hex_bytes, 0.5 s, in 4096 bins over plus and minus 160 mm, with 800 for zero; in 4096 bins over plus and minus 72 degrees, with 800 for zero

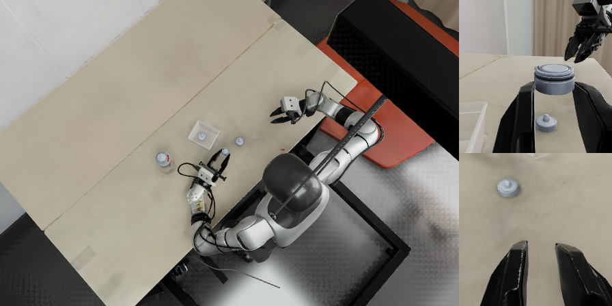R 158 1319 512, -84 52 -14, -15 2 99, 19. L -13 1301 376, 56 -20 81, 82 -1 -57, 25. Camera 1392, 0 96 28, 100 0 0

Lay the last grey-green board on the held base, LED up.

5BD9A863D79680B845C8D800800800800800800FFF
